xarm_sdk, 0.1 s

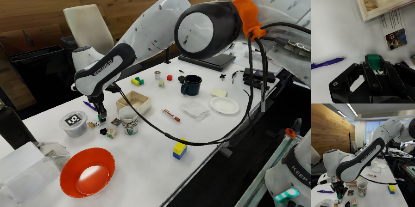R 707 273 20, -1 0 -100, -100 7 1, 29. Camera 86 433 572, 61 -49 -63, -64 -77 -1
arm.set_servo_cartesian([707.0, 272.8, 19.9, 179.7, -0.1, -94.2])
arm.set_gripper_position(284)

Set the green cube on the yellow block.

arm.set_servo_cartesian([701.5, 269.9, 54.1, 179.6, -0.1, -95.7])
arm.set_gripper_position(0)
